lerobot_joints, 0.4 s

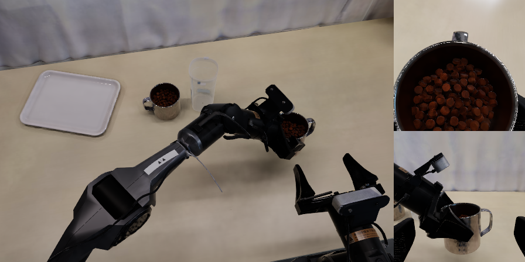R joints 3 0 -1 0 12 0, 186 -285 226, 99 6 -13, 6 -100 0, 100. L joints -54 143 -126 -42 40 41, 308 -273 136, 6 -78 -62, -95 -24 21, 79. Camera -2 -4 819, 45 -7 -89, -15 -99 0
{"right_j1.pos": 3.1, "right_j2.pos": 0.4, "right_j3.pos": -0.6, "right_j4.pos": 0.4, "right_j5.pos": 11.6, "right_j6.pos": 0.4, "right_grip.pos": 100, "left_j1.pos": -53.7, "left_j2.pos": 142.5, "left_j3.pos": -125.8, "left_j4.pos": -42.3, "left_j5.pos": 40.0, "left_j6.pos": 41.4, "left_grip.pos": 80}

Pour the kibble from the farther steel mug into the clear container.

{"right_j1.pos": 4.4, "right_j2.pos": 3.7, "right_j3.pos": -1.2, "right_j4.pos": 1.2, "right_j5.pos": 8.0, "right_j6.pos": -1.2, "right_grip.pos": 100, "left_j1.pos": -49.5, "left_j2.pos": 138.3, "left_j3.pos": -130.1, "left_j4.pos": -45.4, "left_j5.pos": 45.4, "left_j6.pos": 29.4, "left_grip.pos": 60}
